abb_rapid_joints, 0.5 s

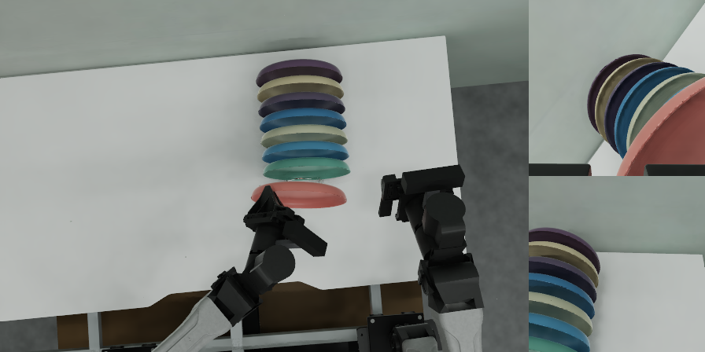R joints 1 71 72 -40 -1 1, 338 -297 347, 78 3 -63, 2 -100 -2, 73. L joints -57 102 73 2 -30 28, 354 -47 282, 84 -37 -39, -54 -57 -62, 3. Camera 320 -40 1415, 6 0 -100, -12 -99 0
T_ROB_R: MoveAbsJ [0.8,70.9,72.2,-40.3,-1.1,0.9], vmax, fine, tool0;
T_ROB_R: g_MoveTo 73.4;
T_ROB_L: MoveAbsJ [-56.9,102.0,73.4,1.7,-30.2,27.8], vmax, fine, tool0;
T_ROB_L: g_MoveTo 2.8;

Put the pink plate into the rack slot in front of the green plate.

T_ROB_L: MoveAbsJ [-59.0,109.7,76.8,14.2,-37.9,32.4], vmax, fine, tool0;
T_ROB_L: g_MoveTo 0.0;
